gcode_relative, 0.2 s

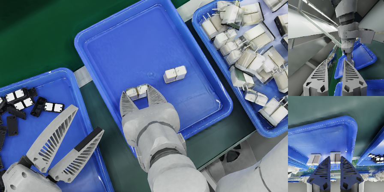R 551 -7 43, 63 -16 -76, 26 96 1, 44. L 534 115 162, 37 -93 -6, -60 -19 -77, 67. Camera 416 63 767, 17 -11 -98, -54 -84 0

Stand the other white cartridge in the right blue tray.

T1 G91 G1 X0.0 Y0.0 Z0.0 A0.0 B0.0 C0.0 S66.9
T2 G91 G1 X0.3 Y0.1 Z0.3 A0.0 B0.0 C0.0 S66.0
